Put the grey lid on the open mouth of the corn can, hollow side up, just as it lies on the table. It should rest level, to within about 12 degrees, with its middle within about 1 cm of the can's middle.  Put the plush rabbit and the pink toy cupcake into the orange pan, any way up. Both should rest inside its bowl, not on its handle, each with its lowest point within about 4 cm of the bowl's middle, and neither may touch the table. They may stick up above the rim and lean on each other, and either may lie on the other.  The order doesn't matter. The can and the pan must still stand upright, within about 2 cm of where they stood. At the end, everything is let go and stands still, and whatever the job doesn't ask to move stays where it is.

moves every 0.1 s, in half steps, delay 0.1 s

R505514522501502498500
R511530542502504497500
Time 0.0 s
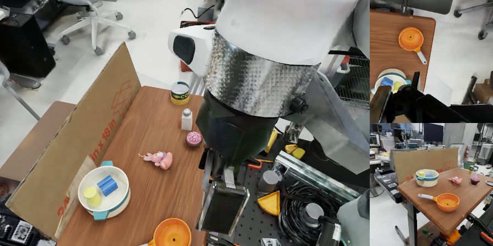C549 R502586291481597483491481402088e634507304

R517546567502508497500
R521556584505508496500
R522558589505508496500
R522560589507508497500
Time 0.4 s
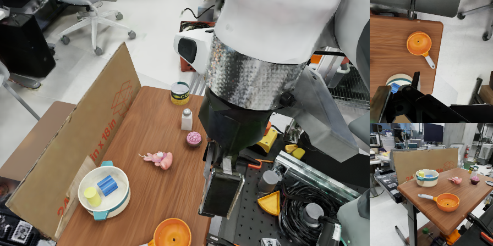C549 R504591299483597484487482403088e633507304

R522558589507508497500
R522560589507508497500
R518546570506506499500
R518546570504506498500
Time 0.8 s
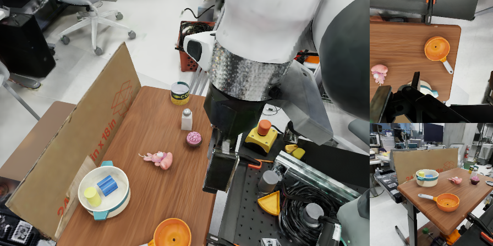C549 R507599310485598486482484403088e632507303

R520548574506506499500
R521554584506506499500
R518544570506504499500
R519546571504504498500
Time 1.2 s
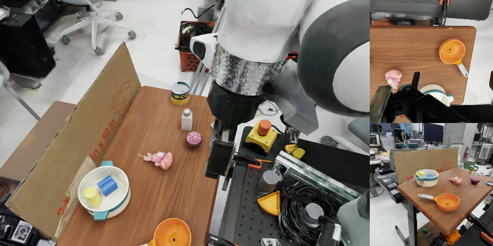C549 R509606320487598488478485404088e630506303

R520548574505506496500
R522554582507508497500
R519546568507506497500
R521548569505504496500
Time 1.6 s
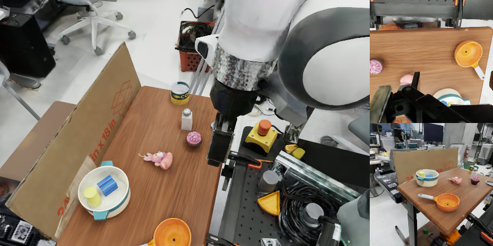C549 R511612330488599490474487404088e627505304

R520550574505504496500
R522554582505506496500
R519544568504506498500
R521548569504506498500
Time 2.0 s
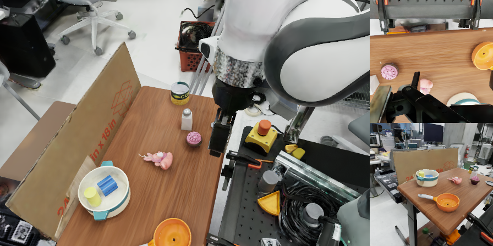C549 R514619339490599491470489405088e622504305

R521550572507506497500
R524554583507506497500
R522544568505504496500
R521546569505504496500
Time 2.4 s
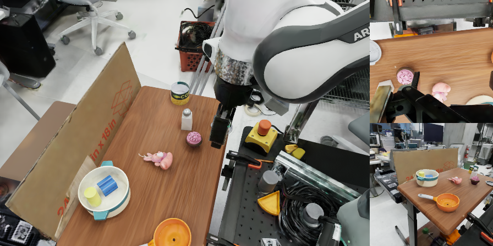C549 R516626349492599493466491406088e616503307

R520548574505504496500
R521552584505506496500
R518542570505504496500
R516544573505504496500
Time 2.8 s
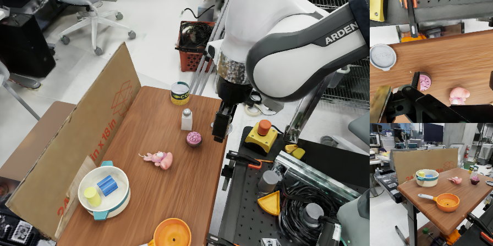C549 R520633358493600495462493408088e610502311

R514544577505504496500
R517550586506506494500
R514542572503504495500
R515544575504504493500
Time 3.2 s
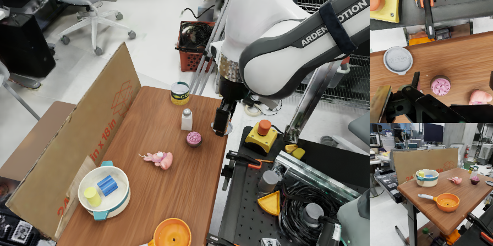C549 R522639367495600496459495409088e602503315

R514546579504506493500
R515550585506506494500
R516542573505504496500
R514540568505502496500
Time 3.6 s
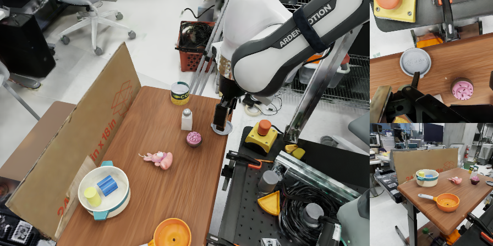C549 R524645376497600498455497411088e595504320

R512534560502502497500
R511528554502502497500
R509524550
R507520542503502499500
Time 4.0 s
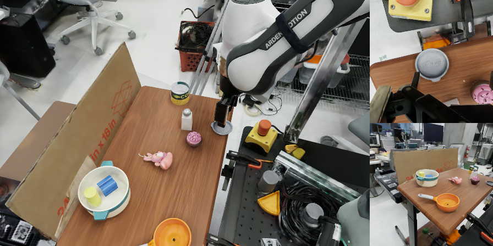C549 R526651384500600499453499412088e589506325

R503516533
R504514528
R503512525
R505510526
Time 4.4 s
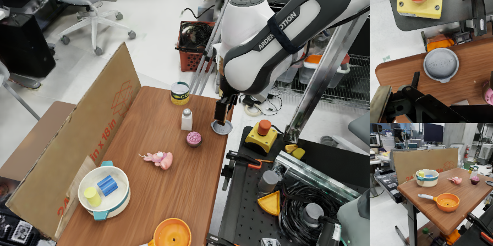C549 R527653387501600500453500412088e585507327

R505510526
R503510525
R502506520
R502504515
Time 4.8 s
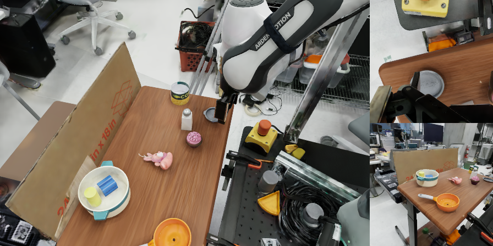C549 R528655390501600500453500412088e584508328

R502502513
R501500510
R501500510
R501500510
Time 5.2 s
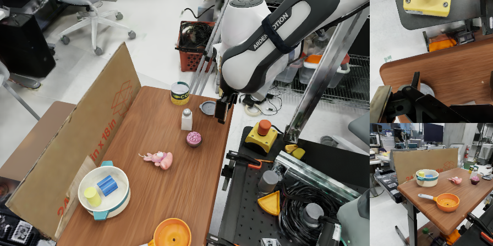C549 R528655390501600500453500412088e583508329

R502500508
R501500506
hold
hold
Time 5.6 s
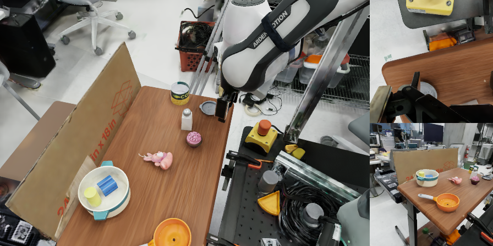C549 R528655392500600500453500412088e583508329

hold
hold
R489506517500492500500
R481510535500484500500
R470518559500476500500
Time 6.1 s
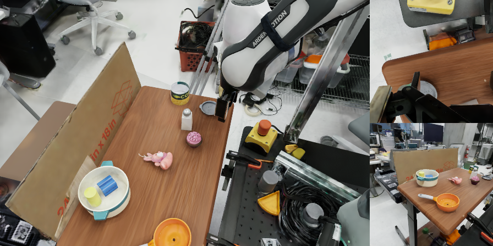C549 R527655392499600500454500411088e583508330

R467524569499474497500
R467526569499474497500
R470526556498478496500
R473522544497480498500
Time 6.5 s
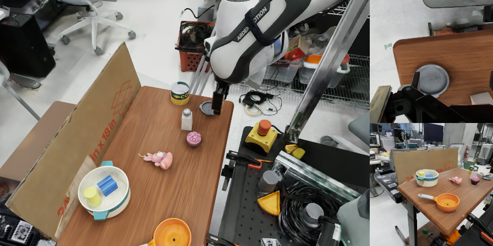C549 R523657402499600502466501406088e577512334

R477516533495484497500
R482512524495486497500
R485508517495490497500
R490504508495494497500
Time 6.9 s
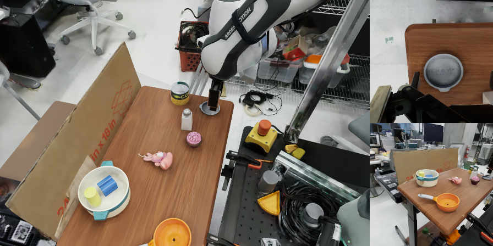C549 R520660409499600502474502404088e573515339

R491502504495494497500
R492502505495494497500
R491502506494494499500
R493502507494494499500
